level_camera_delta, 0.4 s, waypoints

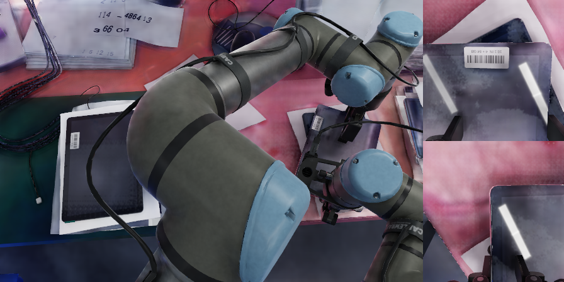R 264 780 272, 10 96 25, 36 -27 89, 27. L 333 789 451, -3 100 -7, 37 8 93, 85. Camera 826, 0 89 46, 100 0 0

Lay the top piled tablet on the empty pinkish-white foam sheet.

R486484502501496500499 L480487499499497501499
